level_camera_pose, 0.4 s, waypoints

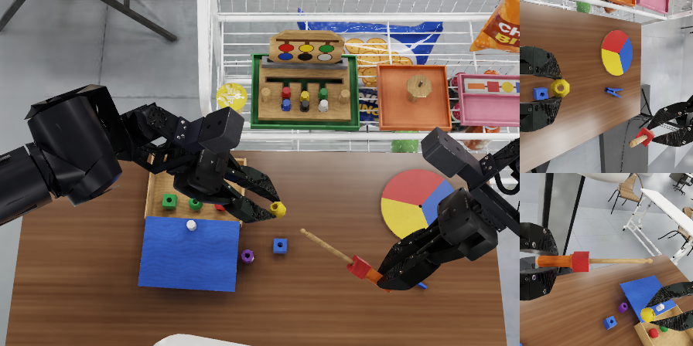R 176 858 121, -65 64 -40, 15 63 76, 16. L 18 912 236, 71 65 -26, -20 -16 -97, 23. Camera 1070, 0 95 31, 100 0 0
R544715280435564460515563576016 L505728309571565474480484403023

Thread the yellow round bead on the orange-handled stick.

R544715280435564460515563576000 L503717306585542467476476406000
